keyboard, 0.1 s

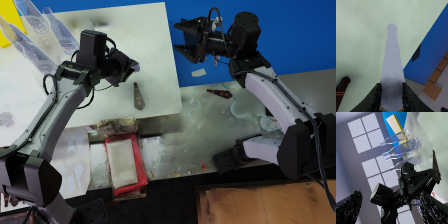R 42 569 402, -94 13 30, 1 93 -36, 70. L -102 677 365, 52 72 46, 40 -68 61, 26. Camera 851, 2 96 29, 100 -2 0

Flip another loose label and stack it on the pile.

L> d14 r14 i2 e4 l8 x5
